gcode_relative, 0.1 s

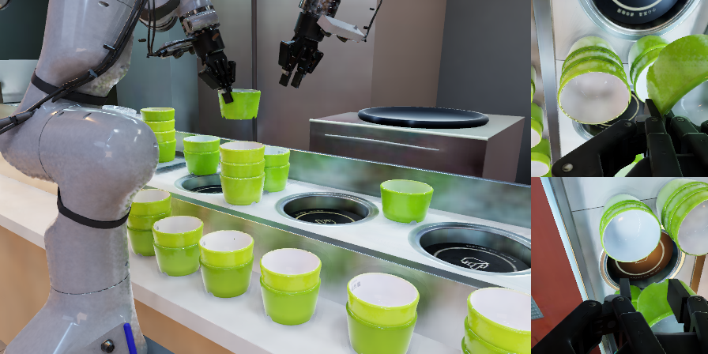R 617 -273 281, -10 35 -93, -98 13 15, 40. L 518 -154 242, 18 -30 -94, 98 13 15, 6. Camera -308 -920 345, 76 60 -27, 62 -79 0

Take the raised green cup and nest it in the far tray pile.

T1 G91 G1 X-0.3 Y-12.9 Z-6.3 A-0.1 B0.1 C-2.2 S39.9
T2 G91 G1 X2.5 Y12.9 Z0.8 A0.0 B0.0 C1.7 S0.0
